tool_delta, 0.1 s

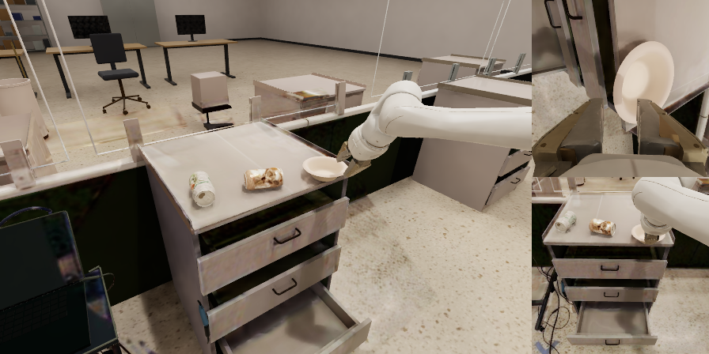R 236 397 749, -25 82 51, -36 -57 74, 33. Camera 1244, 0 50 86, 100 0 0

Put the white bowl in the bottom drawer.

R501500507500500500499
